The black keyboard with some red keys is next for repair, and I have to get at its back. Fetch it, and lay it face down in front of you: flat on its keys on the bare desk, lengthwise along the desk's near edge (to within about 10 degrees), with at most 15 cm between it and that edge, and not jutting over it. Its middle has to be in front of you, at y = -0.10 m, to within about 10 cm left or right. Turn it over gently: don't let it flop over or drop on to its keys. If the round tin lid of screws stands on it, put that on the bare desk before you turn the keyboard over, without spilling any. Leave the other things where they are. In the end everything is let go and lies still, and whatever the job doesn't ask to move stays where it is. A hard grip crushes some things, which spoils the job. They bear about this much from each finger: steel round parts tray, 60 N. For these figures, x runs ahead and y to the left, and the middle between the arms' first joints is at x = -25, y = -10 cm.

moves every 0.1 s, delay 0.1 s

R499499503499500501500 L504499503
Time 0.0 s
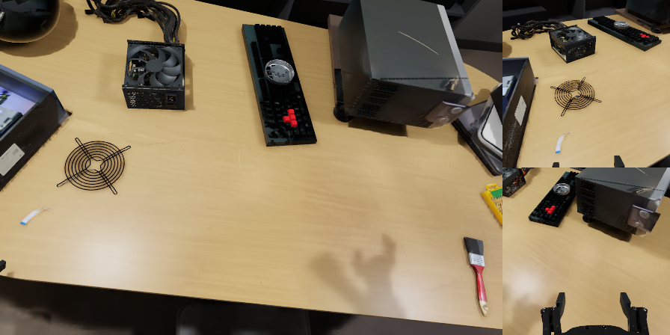C561 R654615296461557572588501548071e651608180 L417645276535557574591499458071e450593168

R497498506499501502500 L507499505
R493495514498502505500 L517498511499499498500
R489494521496503508500e520490512 L525497516498499497500e498492499
R482495530495503510500e525493521 L538496524498500496500e497493500
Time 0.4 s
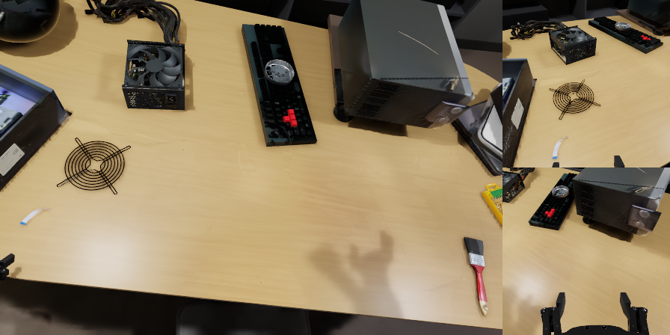C561 R652614300459557572589507545071e654609184 L421644280535557574591498459071e450593168

R478502532493503511500 L546498527497500496500
R468505540494503512500 L558499536497499495500
R463508546494504512500 L565499542497499494500
R455513547495503512500e511516545 L574500546498500493500
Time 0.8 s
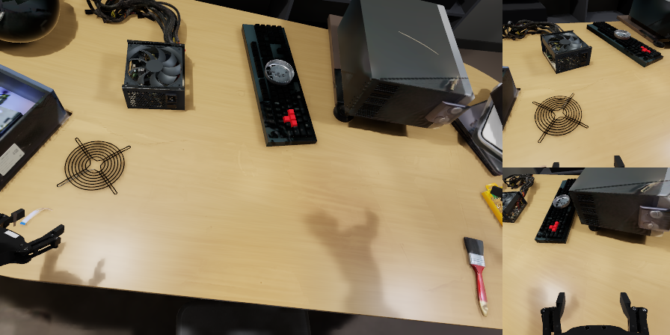C561 R642616314455558568589526536071e660612196 L438644293536558573592490463071e448593171

R454518546495503512500 L576501548498499493500
R453526544494503511500 L578504549497500493500
R452527543496502510500e496516540 L578505549497500493500
R451528542498501508500e502505534 L577506550497500494500
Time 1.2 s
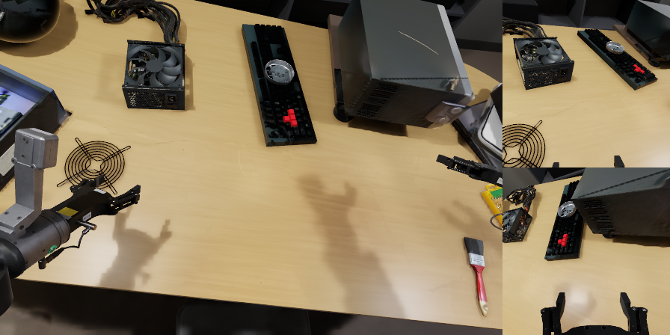C561 R624625332450556567586543528071e660620214 L466647314539557572592478468071e442600185

R454534539497501504500 L577507550497500494500
R454535538 L575507552498500494500
R453533538e493507539 L575507553498499492500
R454534539e488507540 L577508554498498491500
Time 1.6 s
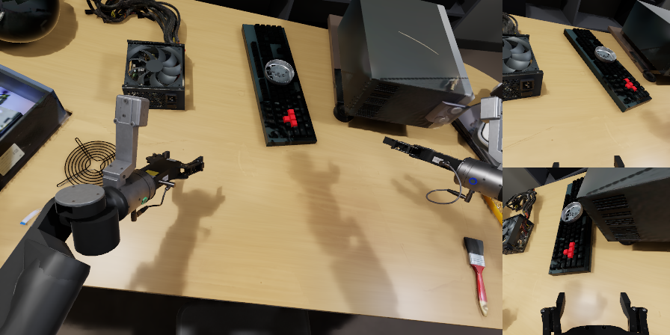C561 R605639347449555566584549525071e657623228 L494652334542558570591469472071e444614210

R457536538 L575510554498498492500
R458534538 L572513551497498492500
R460531538 L567514548497498493500
R466527535 L557515542497499494500
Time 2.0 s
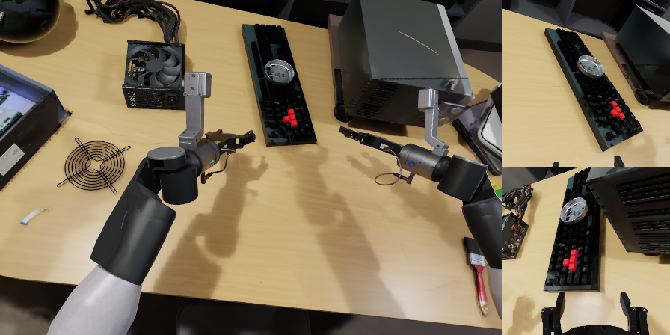C561 R586656363449555566584548525071e648628244 L525659358545556570588457477071e466630236

R471523531 L549514537497499495500
R479517526 L535513530498498496500
R484513522 L529511524498499497500
R490507516 L518509516
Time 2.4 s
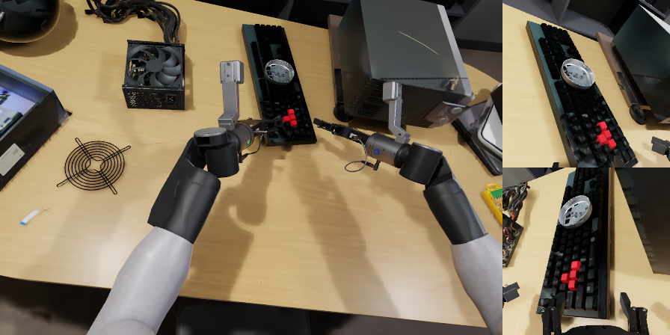C561 R578663373448555566584549525071e640629253 L539664370547555569585452480071e480632248

R493504510 L512505511499500499500
R497502505 L505503505
R499501502 L501502501
hold
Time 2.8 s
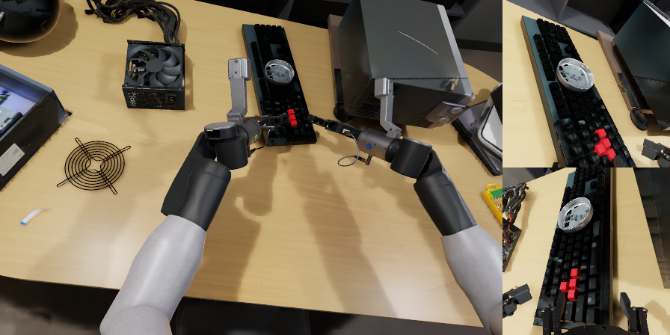C561 R576665376448555566584549525071e637629257 L542666374548555568585451481071e484630253

hold
hold
R497505500 L500505501
R494509501500499500500 L500510502501499499500
R492515500 L501515501
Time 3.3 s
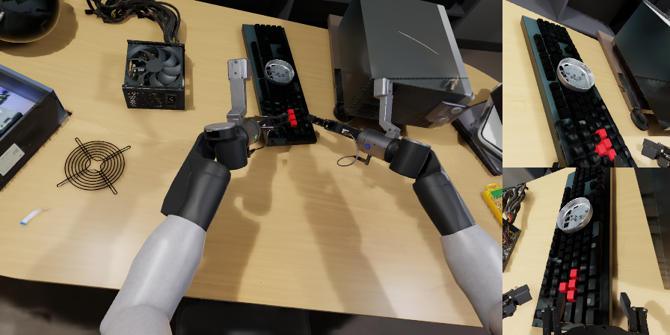C561 R575666376448555566584549525071e637629257 L542666374548555569585450481071e484630253

R493517501500499500500 L501519500
R495516500 L501518499
R497513500 L501515499
R498511500 L503512500
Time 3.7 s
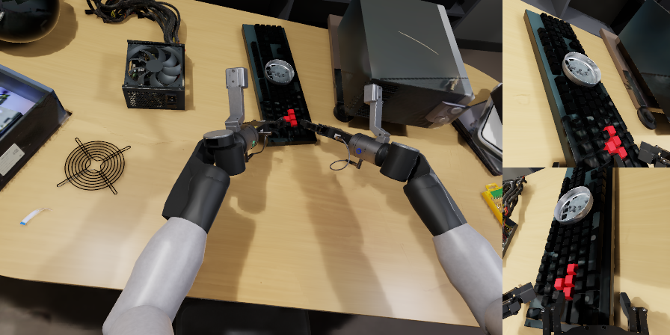C561 R573673377447555565583549526071e635629258 L542673375548554570584450481071e485631253

R498511499 L503513500
R499509499 L502509500
R499509498 L501509498
R500509497 L500509497
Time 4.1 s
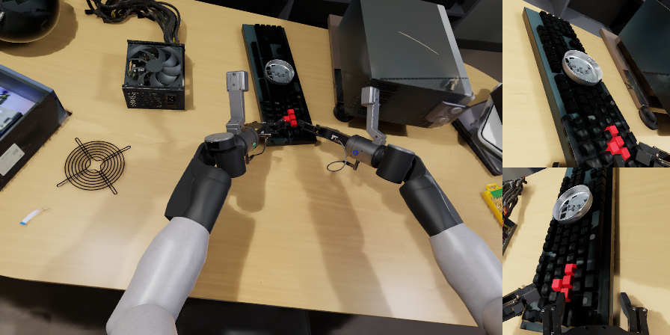C561 R572674377447553566583549527071e634630258 L543675376548553570584450480071e486631253

R500509496 L500509496
R501509496 L500509496
R501509496 L499509496
R501509496 L499509496
R501509496 L499509496
R501509496 L499509496
R501509496 L499509496
R501509496 L499509496
R501509496 L499509496
R501509496 L499509496
R501509496 L499509496
R501509496 L499509496
R498506495 L502506496
R495503495 L505503497
R493499495 L507500497
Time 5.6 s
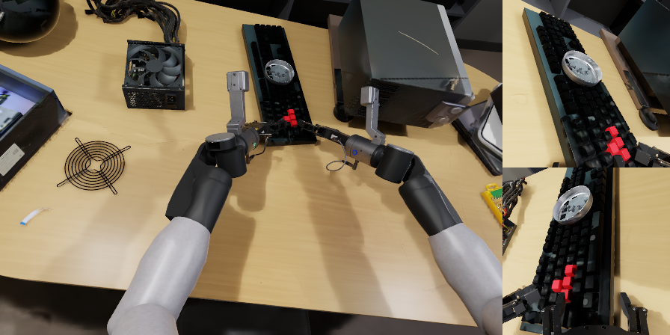C561 R572674377447554566583549527071e634630258 L544675376548553570584450481070e486631253

R492496496 L508497497
R491496497 L509496498
R490497497 L511496499
R486498496 L512496499
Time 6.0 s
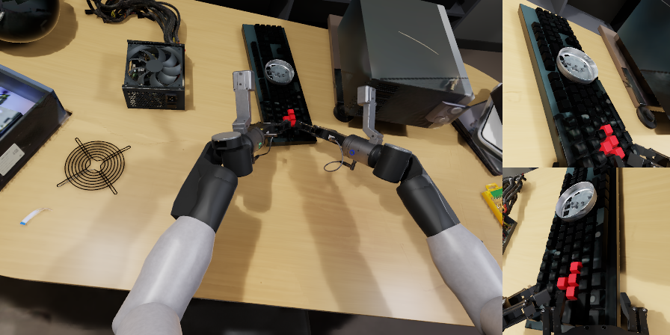C561 R570674376448555565584548526071e633630258 L546674375547554569585450481071e488631253

R483497495 L513495498
R481494493500498502500 L516493495e500499501
R480492491499497503500 L518491492e499500500
R481489488499495504500 L519488489500502498500
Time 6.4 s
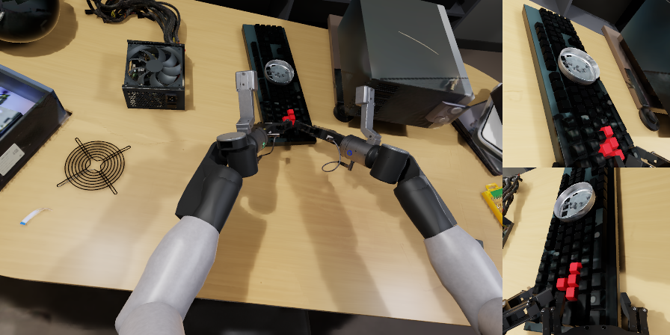C561 R569674375451557566586546524071e632631257 L547674375544556570586452484071e489631253

R482486487498495504500 L519485487500502497500
R482488482498494504500 L519487483500502496500
R481490478498494505500 L517489480500503496500
R479493472496494505500 L515492474499504496500
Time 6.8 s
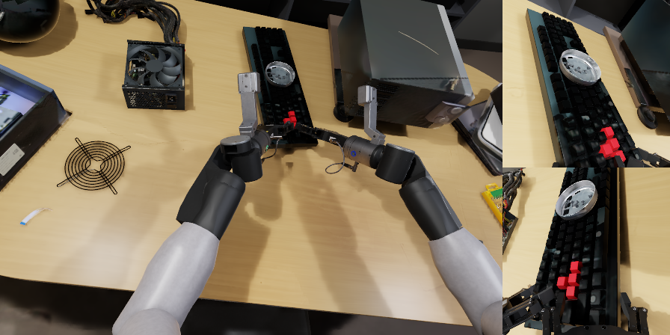C561 R569671372449558563585547525071e634631255 L547672372542557571587453486071e487632250

R477493468496495505500 L512493472498504496500
R473493465496495505500e494511480 L508493469498505496500
R470494462496496505500e491512478 L505494468499505496500
R465493461496497505500 L499494467499506497500
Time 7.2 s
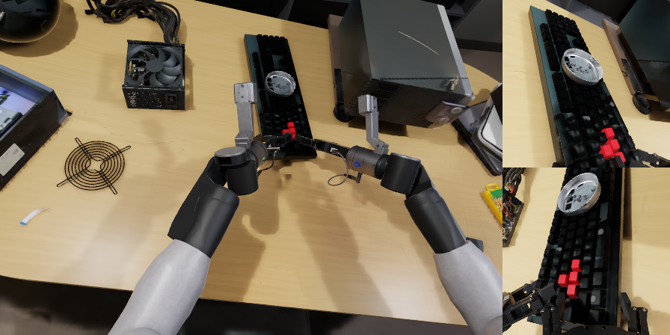C561 R567671362447561559584549524071e635633249 L545672362544558569586452486071e483635243

R462494459495498505500 L496495466498507497500e476501479
R458493459495499506500 L492495466498508496500
R456492458495499506500 L489495466499509496500
R453492458496500506500 L487496466499509497500
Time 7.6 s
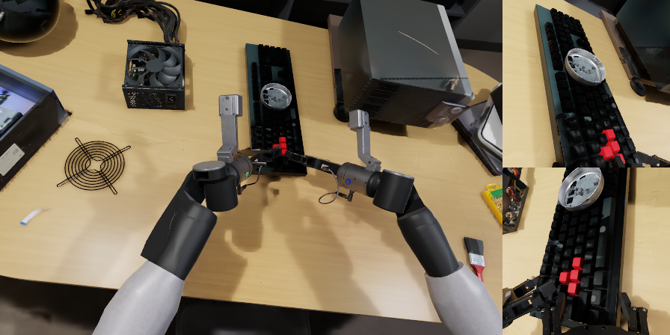C561 R560672348448565556584551519071e630638240 L537672351548559565585451481071e473635235

R452492459496500506500 L485496467498509497500
R453493463496500506500 L486496469498509497500
R455492467497500506500e472507479 L488496472498508497500
R461492472498499505500e477505483 L493496476498507497500
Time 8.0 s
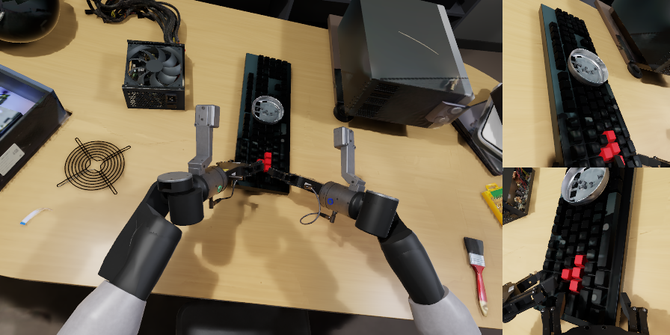C561 R548671335450567555584553512071e623641231 L526672341553560559583451475071e462631227

R465492476497499505500 L497496479499507497500
R472493483498499505500 L503498483499506496500
R476494488499498505500 L507499487499504497500
R486497493500497504500e506499501 L506499493499504497500
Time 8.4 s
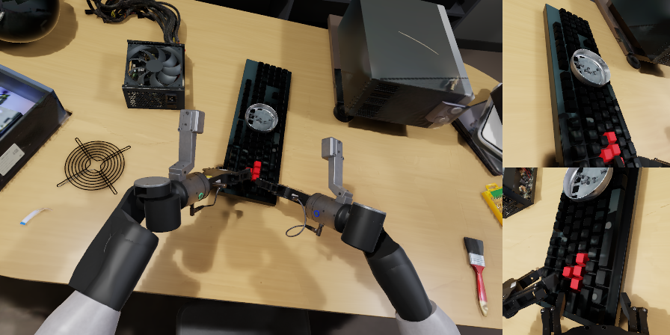C561 R541672328450568554583554508071e617642226 L520673336556561556582451472071e455627223

R493498496500497504500e512498503 L503499498499504496500
R500499497501498503500 L498500499499503497500
R506500497 L492500501
R507499497498498501500 L492494502500500499490
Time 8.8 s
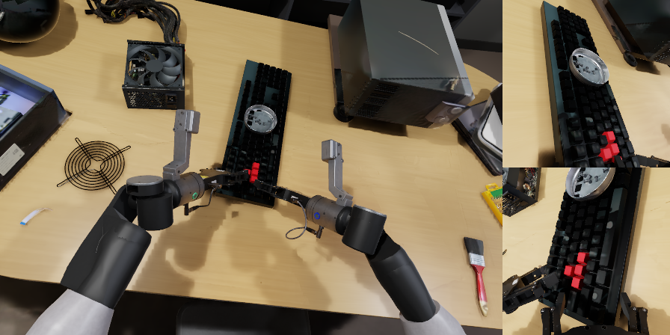C561 R541672327446566553581558510071e620642226 L519673335560559554579448469071e454626223

R508500499496498500500 L492489503500499500490e500500499
R511495501494497500500 L493476510501499503484
R514493500491496501500 L494466518501498506489
R519490505489495501500 L501462532503497510484
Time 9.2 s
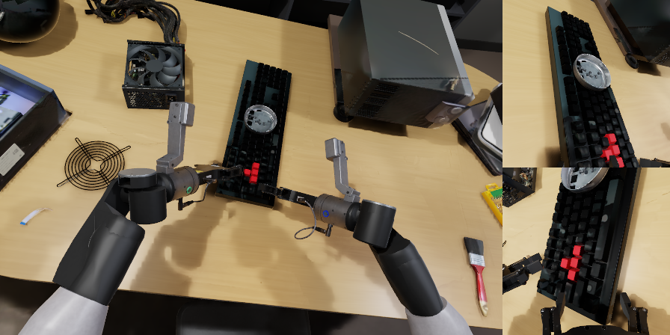C561 R544672325444570545581559509071e621642228 L515668337557562554582450471056e454625225

R522491507487494501500 L506464542505496513489
R523491513487495501500e519490541 L515472547505496514484
R522492515487495501500e532483548 L518480549504496515489
R526499519487493499500 L522490546504496516487e529491551
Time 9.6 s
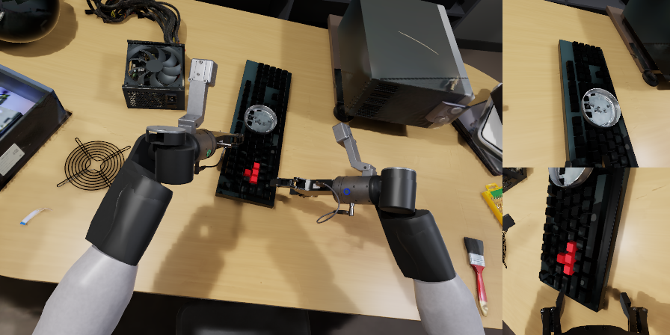C561 R550669326439575524578562504071e623639240 L516657354539570560592470475037e462627240

R522501520486493500500 L522495544504496516492e528486547
R517503520488494499500e522471546 L519503534503496515495
R513505520490495499500e519470542 L518504527503496513500
R510505514493497499500 L513506516502498509500
